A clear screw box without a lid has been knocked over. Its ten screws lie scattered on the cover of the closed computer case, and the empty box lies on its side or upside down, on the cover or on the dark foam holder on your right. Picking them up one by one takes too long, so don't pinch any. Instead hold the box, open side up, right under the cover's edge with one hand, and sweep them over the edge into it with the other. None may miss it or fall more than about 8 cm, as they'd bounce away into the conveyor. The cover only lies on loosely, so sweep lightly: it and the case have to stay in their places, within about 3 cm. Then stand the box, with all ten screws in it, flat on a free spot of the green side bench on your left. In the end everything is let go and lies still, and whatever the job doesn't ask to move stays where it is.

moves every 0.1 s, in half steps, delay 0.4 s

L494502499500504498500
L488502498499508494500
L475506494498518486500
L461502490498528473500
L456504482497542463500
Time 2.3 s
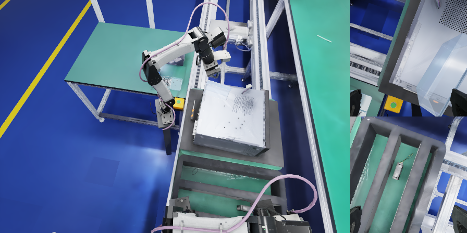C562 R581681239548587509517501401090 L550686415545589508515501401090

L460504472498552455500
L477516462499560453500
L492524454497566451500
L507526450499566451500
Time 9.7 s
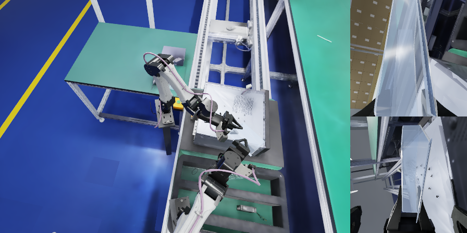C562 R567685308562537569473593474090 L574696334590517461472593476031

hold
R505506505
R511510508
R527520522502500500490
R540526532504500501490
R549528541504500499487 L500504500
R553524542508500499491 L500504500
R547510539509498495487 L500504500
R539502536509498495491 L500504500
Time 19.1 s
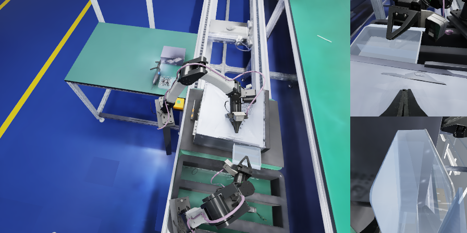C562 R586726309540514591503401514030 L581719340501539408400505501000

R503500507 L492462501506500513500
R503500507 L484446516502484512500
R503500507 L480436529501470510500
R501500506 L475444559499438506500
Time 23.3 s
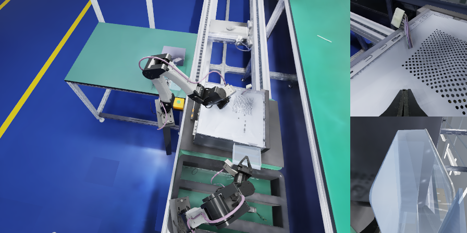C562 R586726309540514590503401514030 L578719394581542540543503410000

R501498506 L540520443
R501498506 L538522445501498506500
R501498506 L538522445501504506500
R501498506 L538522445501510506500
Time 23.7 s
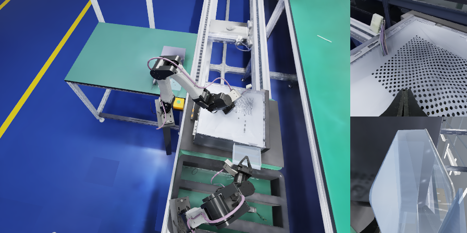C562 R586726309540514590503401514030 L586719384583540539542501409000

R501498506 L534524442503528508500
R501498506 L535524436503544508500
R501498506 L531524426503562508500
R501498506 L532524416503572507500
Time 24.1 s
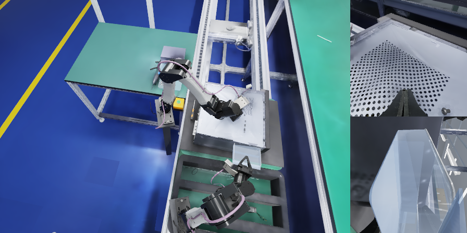C562 R586726309540514590503401514030 L593719375583540538541501409000

R501498506 L525524409503580507500
R501498506 L519524410505582505500
R501498506 L507524404505580505500
R501498506 L500526401505578505500
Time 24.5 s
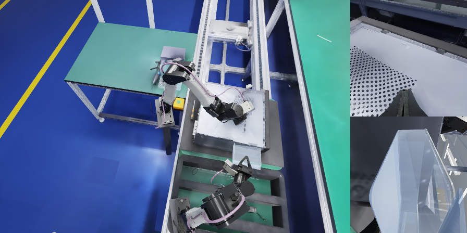C562 R586726309540514590503401514030 L599719366589540523525500403000

R501498506 L492526398505566505500
R501498506 L486526397505556505500
R501498506 L482526398503538505500
R501498506 L476526398503528507500
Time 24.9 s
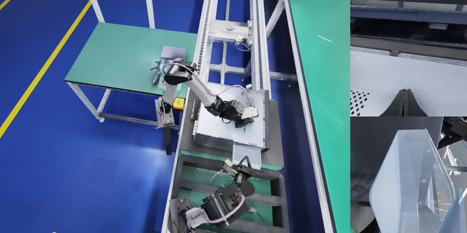C562 R586726309540514590503401514030 L602719355591541492491500400000

R501498506 L477526402503518507500
R501498506 L480526412505510507500
R501498506 L483528421503504507500
R501498506 L484528429503500507500
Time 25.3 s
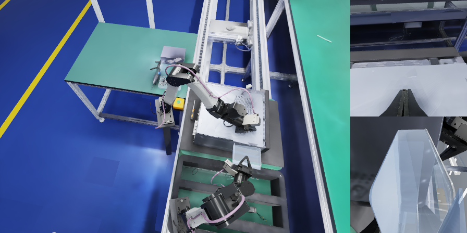C562 R586726309540514590503401514030 L602719341588540473470501405000

R501498506 L489524450503498508500
R501498506 L493522467503498508500
R501498506 L497500490503498507500
R501498506 L500480502503498505500
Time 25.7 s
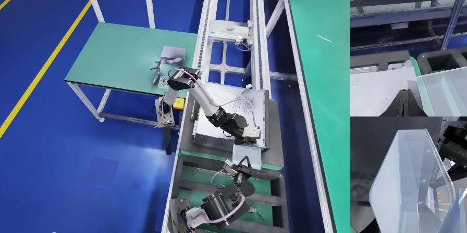C562 R586726309540514590503401514030 L599719325585540467463502407000

R501498506 L499456510503498507514
R501498506 L498436512503498508506
R504496499502500498490 L491440507504496517505
R505496491 L484452500507496525500
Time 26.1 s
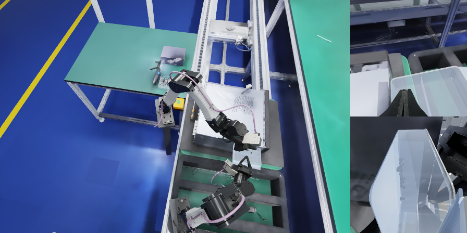C562 R586726309540514590503401514030 L598720319584543467463502407000

R510492475504502499490 L476482497511496534509
R514488460507504497490 L470508498514494542507
R513482451507504495490 L464530495517494549510
R513476447509504495490 L466550495521494553506
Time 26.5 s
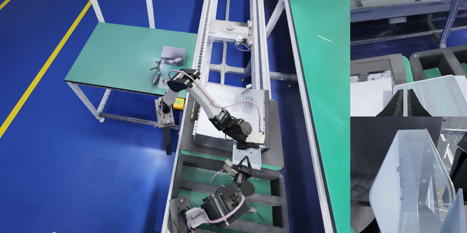C562 R586726309540514590503401514030 L599712318582548469464502407005

R508468455509502495490 L464562499522494556509
R506460460511500495490 L460562500524494556506
R502458470511500493490 L459554502519496549506
R501454476511500493490 L461546503516498541500
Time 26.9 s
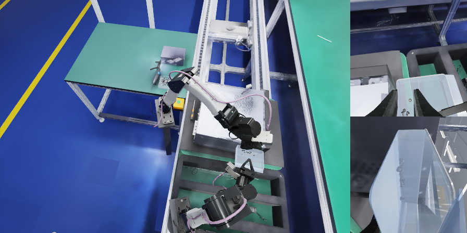C562 R589726305543513589503401513030 L598705315576559473467499406017

R498460484509500493490 L464544509512500530500
R496464487507498493490 L473538508509500521500
R495468489507498493490 L479532507506502517500
R495470489505498493490 L488524500502502512500
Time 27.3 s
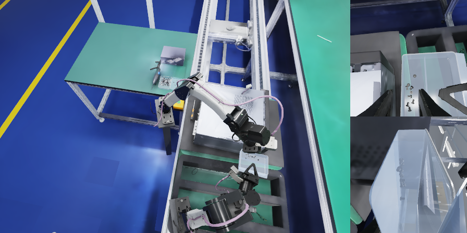C562 R592724300545512588504401511030 L596708313563575481470501405026

R497470490505500493490 L492520497501502508500
R497470490505500493490 L494518497501502506500
R497476492505500493490 L494518497501502506500
R495486495 L496514499
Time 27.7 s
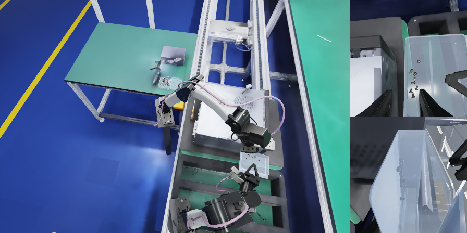C562 R592723299545511589504401510030 L593710315557581485471502404027

R494498497 L498508500
R496504499
R496506497
R496508497
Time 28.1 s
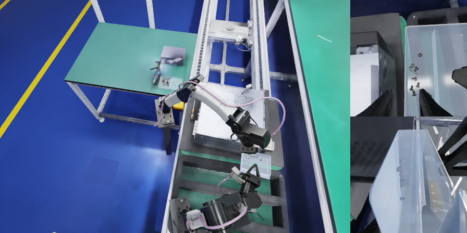C562 R592719298545507589500400508030 L592712315555582484470502405027

R498506498
R500504498
hold
hold
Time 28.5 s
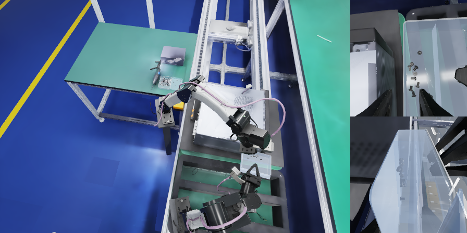C562 R592719298545506589499400507030 L592713314554583484470502405027

L504502499
L506506499
L515518496
L521528493500498498500
L528536490
L534534491
L531524492
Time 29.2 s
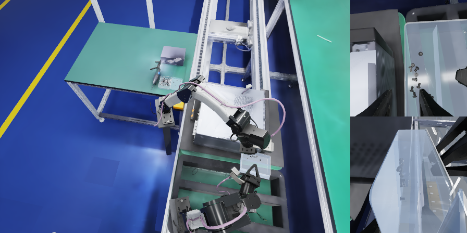C562 R592719298545506589500400507030 L592713314554583485470502405027

L529512496497498495500
L523498497495498495473
L518492499495500493473
L514492500497500495491
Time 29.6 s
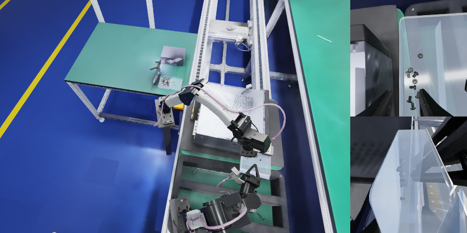C562 R592719298545506589500400507030 L594720313552584486470503405027

R497502504 L510494499
R497504504 L508494499
R497502504 L508494499
R497502504500500502530 L508494499
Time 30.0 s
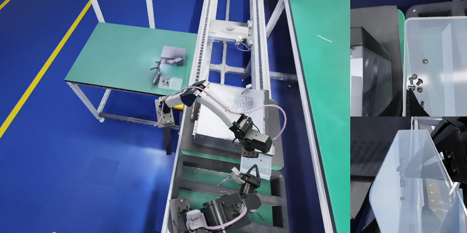C562 R592719297546506589500400507030 L596721313553584485471500404002

R500502502500500502530 L508494499
R500504502500500502524 L506494499
R500512500497500506500 L506484499497498493498
R500512500499500506500 L506480499497498493498
R500512500499500506500 L506482499497498493498
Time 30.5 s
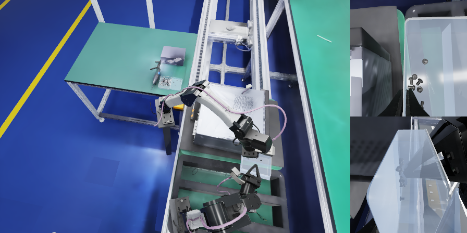C562 R592718297546505589499400507046 L596722313552584485471501404002

R497512492497502506500 L506482499497498493498
R494512485497504506500 L506482499497498495498
R483510465495508505500 L505484497495498495498
R471510445495512507500 L503484496494498497498
R468508429493516507500 L501486496
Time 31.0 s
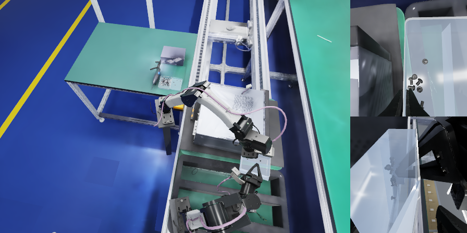C562 R592718297546505589498400506059 L596723313552584486470503405002

R466510427493516505500 L498488498
R465512432493516505500 L496480501
R465518434493514507500 L496472501
R471520451493510509500 L491448505496500497498
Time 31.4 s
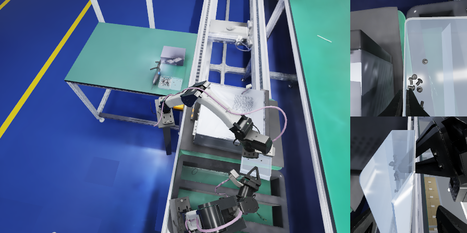C562 R589717292550506586499400508059 L597722313554583486470503405002

R477522464495506509500 L487424506
R482526485496500512500 L484408516
R487528492498500514500 L478398525497500495498
R490524497498498512500 L474404539
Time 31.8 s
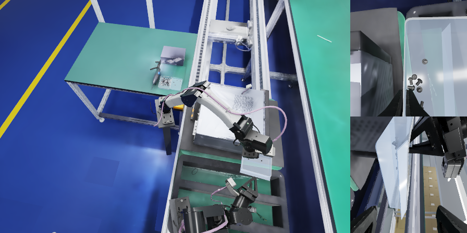C562 R585715279560507580498401510059 L597721313554583486470503405002

R492520497499500508500 L471416550498500498498
R492520497499500508500 L477440547
R492520497499500508500 L483460538
R494516497499500506500 L484486524
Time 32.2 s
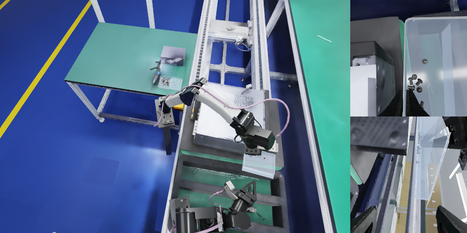C562 R583716278560508579499401511059 L596711314556581484470501405002

R496512499 L486506512505504505498
R498508500 L489510507505504505498
R500506500 L489510505503504505498
L489508505503502505498
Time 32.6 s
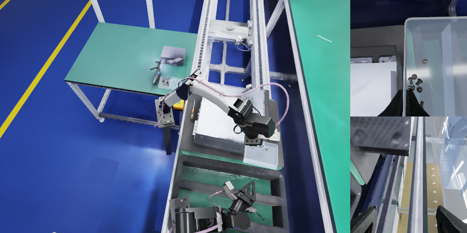C562 R583717277560510579501401511059 L594699320559579483472500404002

L489508505
L491506505
L493502503
L496500501
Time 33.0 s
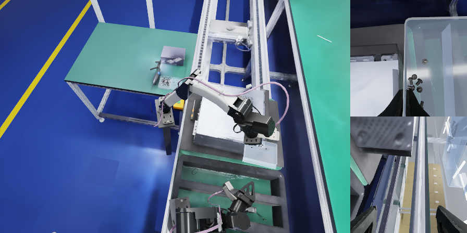C562 R582718277560511579502401511059 L594699320558580484472501404002

L498496500
L498496500
hold
hold
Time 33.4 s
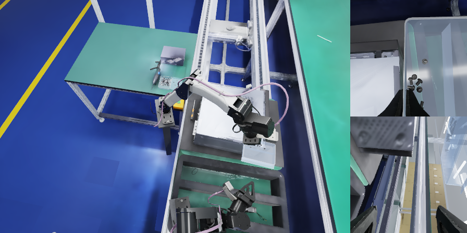C562 R582718277560511579503401511059 L593700321557581485471502404002

hold
hold
hold
L499502506
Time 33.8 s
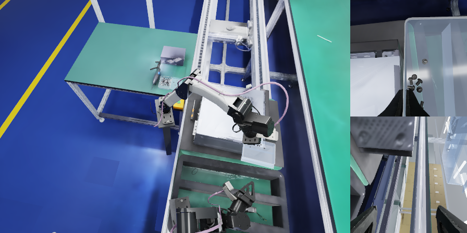C562 R582718277560511579503401511059 L593700321557581485471502404002

L500502516500496500498
L496500540500492500498
L497494562498486498498
L497488592499480496498
L500482613497474493498
L500482631495470493498
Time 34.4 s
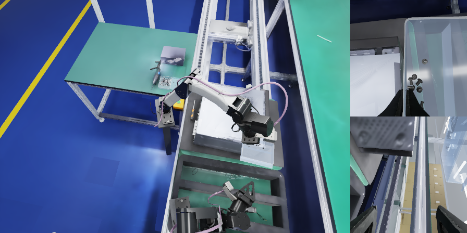C562 R582718277560511579503401511059 L591701323556582485471502404002

L498484641497466493498
L498490645497464493498
L496492645497464493498
L494496645499464496498
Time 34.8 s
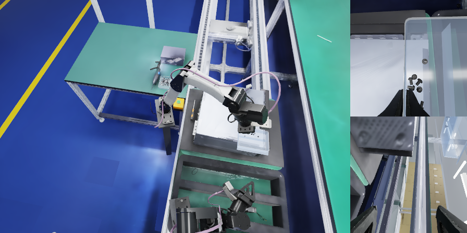C562 R582718277560511579503401511059 L589700338556583491480503402002

L490498642499466496498
L482500639499466496498
L474504638500468498498
L465506634500468498498
